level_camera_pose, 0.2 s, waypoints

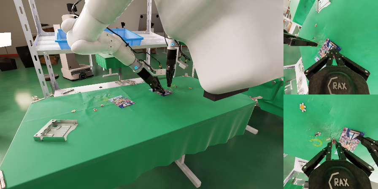R 194 350 964, 0 100 0, -56 0 -83, 12. L 142 365 864, 63 71 31, -14 50 -86, 0. Camera 381, 0 40 92, 100 0 0
R549587491500600500444500417012 L536591466563571531486550414000

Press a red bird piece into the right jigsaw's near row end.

R546587491500600500431500427000 L536592466563571531486550414000
